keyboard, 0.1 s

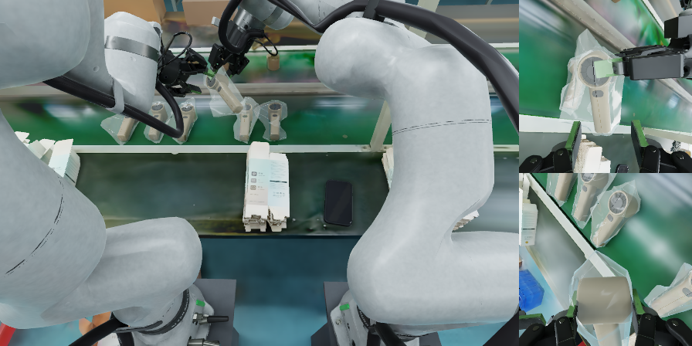R -149 522 772, -58 77 -26, 60 62 50, 52. L -175 468 676, 55 66 51, 68 -71 20, 55. Camera 717, -2 80 59, 100 3 0

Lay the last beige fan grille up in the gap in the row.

R> a2 r1 s1 x41 L> x1
